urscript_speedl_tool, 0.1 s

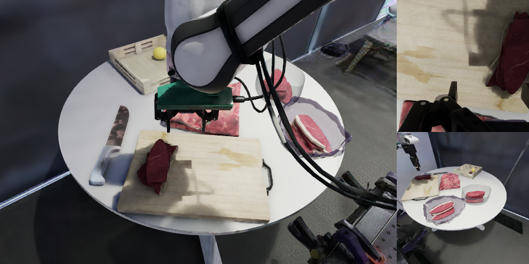R -16 446 448, -3 100 0, -100 -3 -7, 80. Camera 606, 2 71 70, 100 -3 0

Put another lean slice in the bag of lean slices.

speedl(in_tool([0.019, 0.071, 0.014, 0.01, 0.00, 0.04]), a=5)
rq_move(26)
